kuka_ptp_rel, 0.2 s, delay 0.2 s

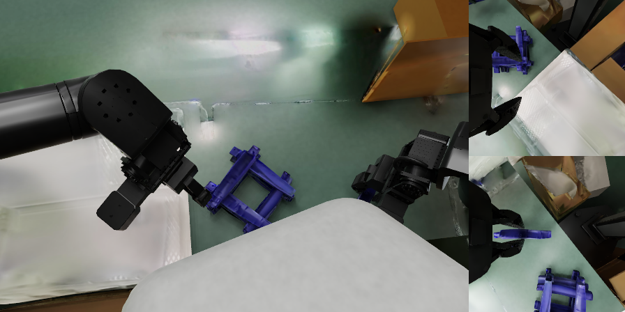R joints -68 -82 102 -132 28 5 66, 264 -289 82, 0 0 -100, 62 79 0, 30. L joints 86 143 70 -107 -41 -56 -52, 328 107 125, 1 -1 -100, 71 70 0, 92. Camera 144 21 869, 30 -4 -95, -13 -99 0

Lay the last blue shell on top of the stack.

R: PTP_REL {A1 0.81, A2 4.62, A3 -0.82, A4 -1.96, A5 0.38, A6 7.01, A7 3.17}
R: GRIP(0.0)
L: PTP_REL {A1 -0.37, A2 -2.99, A3 0.02, A4 -1.56, A5 -1.49, A6 -1.31, A7 0.97}
